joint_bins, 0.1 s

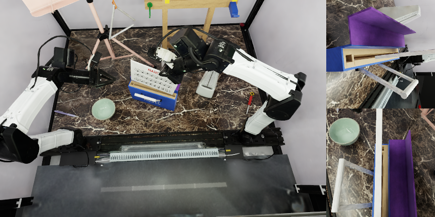R joints 64 94 104 -57 -4 -6, 197 -9 302, 25 63 -73, 93 -36 0, 5. L joints -12 66 54 -44 57 -20, 220 203 229, 11 -89 -44, -27 -45 85, 30. Camera -189 -3 878, 38 -1 -92, -4 -100 -1

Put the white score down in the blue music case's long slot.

128 128 128 128 128 128 0 128 128 127 128 128 127 81
